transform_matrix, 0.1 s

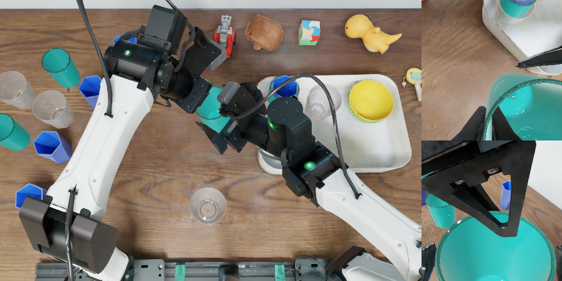R 327 36 254, 58 75 -33, 81 -58 10, 92. L 357 61 254, 22 -46 -86, -69 -70 19, 7. Camera 35 51 906, 32 -1 -95, -1 -100 1
right matrix: 0.113 0.807 0.580 0.327 0.325 -0.582 0.746 0.036 0.939 0.104 -0.328 0.254; gripper: 0.092
left matrix: 0.691 -0.689 0.219 0.357 -0.553 -0.698 -0.455 0.061 0.467 0.193 -0.863 0.254; gripper: 0.007

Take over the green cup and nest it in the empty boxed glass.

right matrix: 0.108 0.804 0.585 0.332 0.319 -0.585 0.746 0.039 0.942 0.106 -0.319 0.258
left matrix: 0.691 -0.689 0.219 0.357 -0.553 -0.698 -0.455 0.060 0.467 0.193 -0.863 0.254; gripper: 0.000
